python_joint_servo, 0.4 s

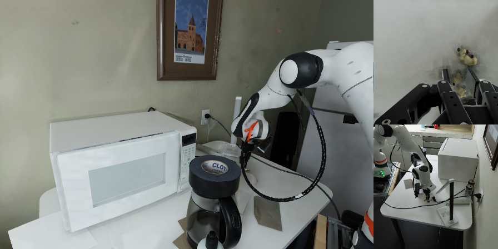R joints -29 43 -12 -106 20 151 -55, 488 -418 13, 5 0 -100, 0 100 0, 29. Camera 191 545 551, 58 -76 -30, -79 -61 4
arm.servo_j([-0.502, 0.743, -0.212, -1.858, 0.347, 2.629, -0.967])
arm.gripper.move(0.029)

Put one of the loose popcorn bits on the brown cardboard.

arm.servo_j([-0.502, 0.750, -0.211, -1.852, 0.348, 2.629, -0.967])
arm.gripper.move(0.000)
